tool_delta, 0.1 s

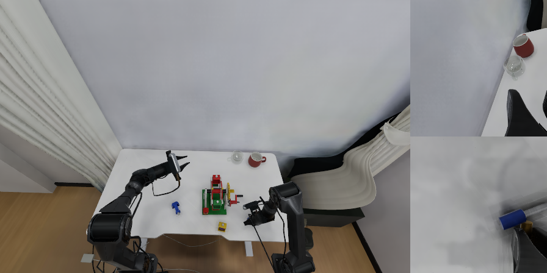R 302 1090 297, -5 99 16, 95 0 31, 8. L -78 721 470, 77 27 58, 38 54 -75, 24. Camera 1103, 2 75 66, 100 -2 0

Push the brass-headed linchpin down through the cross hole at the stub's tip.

R496502499500500502492 L500500500500500500501
